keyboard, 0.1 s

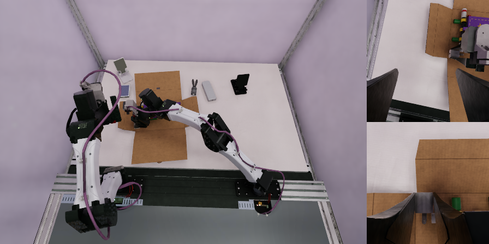R -241 879 487, -84 53 -9, -11 0 99, 25. L -317 700 431, -15 63 76, 98 -1 20, 86. Camera 930, 0 87 49, 100 0 0

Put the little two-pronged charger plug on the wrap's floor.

R> f3 x25
